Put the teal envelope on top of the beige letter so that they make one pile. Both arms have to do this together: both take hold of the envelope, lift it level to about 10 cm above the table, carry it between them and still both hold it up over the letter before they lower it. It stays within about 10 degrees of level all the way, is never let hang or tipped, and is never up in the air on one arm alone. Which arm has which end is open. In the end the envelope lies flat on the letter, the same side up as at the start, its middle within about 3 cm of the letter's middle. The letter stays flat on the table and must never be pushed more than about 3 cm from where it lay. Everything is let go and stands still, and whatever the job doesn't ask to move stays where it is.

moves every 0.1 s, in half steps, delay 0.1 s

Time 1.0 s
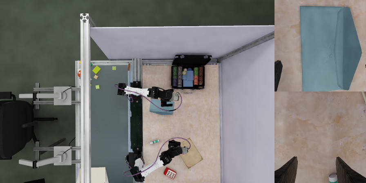C588 R573970156552581527515522404041 L560961244565570471487473405089

R524542664526526514500 L440588499528482490500
R526542660522526514500 L452584501524482482500
R524542656520526514500 L460580502522480476500
R524536644518524510500 L472572504518480472500
R523536634516522508500 L478566504516480470500
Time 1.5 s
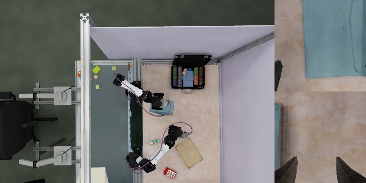C588 R572986189539587530500532405041 L542984240564575484486491401089

R521530616514520506500 L486552506510478468500
R521524604512520506500 L492544506506478468500
R519506570508516500500 L504520508502478474500
R518492540506512498500 L514500510498480478500
R516482516504508494500 L522484510496480482500
